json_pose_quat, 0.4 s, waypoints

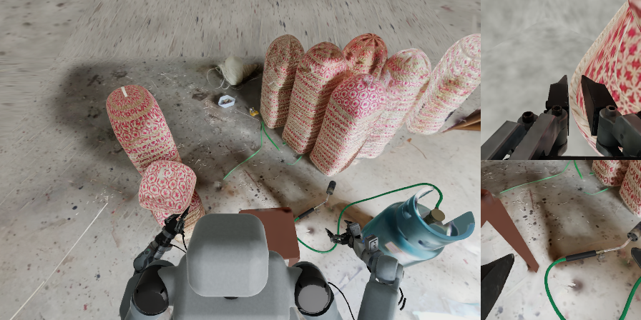R 295 -449 375, 75 31 -59, 37 -93 -2, 101. L 335 207 483, 67 -59 46, 66 75 0, 13. Camera -94 -25 1537, 53 0 -85, 0 -100 0
{"right": {"position": [0.295, -0.449, 0.375], "rotation": [0.093, -0.876, -0.163, -0.445], "gripper": 0.101}, "left": {"position": [0.335, 0.207, 0.483], "rotation": [0.798, 0.182, 0.487, -0.304], "gripper": 0.013}}

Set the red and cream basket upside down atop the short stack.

{"left": {"position": [0.335, 0.209, 0.461], "rotation": [0.799, 0.175, 0.490, -0.302], "gripper": 0.000}}
